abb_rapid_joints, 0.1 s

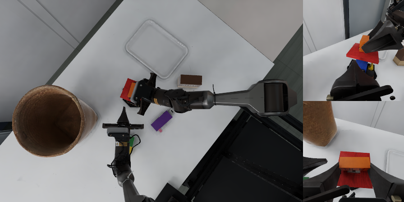R joints 44 112 -81 -39 20 51, 448 11 150, 68 27 -68, 37 -93 0, 60. L joints -7 119 -50 53 -64 -24, 437 96 127, 61 -77 -18, -79 -62 -1, 0. Camera 335 44 938, 5 -6 -100, -77 -64 0
T_ROB_R: MoveAbsJ [43.7,112.4,-80.6,-39.5,20.2,50.9], vmax, fine, tool0;
T_ROB_R: g_MoveTo 59.6;
T_ROB_L: MoveAbsJ [-7.5,119.4,-50.3,52.6,-64.3,-24.2], vmax, fine, tool0;
T_ROB_L: g_MoveTo 0.0;

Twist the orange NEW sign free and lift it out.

T_ROB_R: MoveAbsJ [38.7,111.3,-78.2,-4.6,12.2,6.2], vmax, fine, tool0;
T_ROB_R: g_MoveTo 18.6;
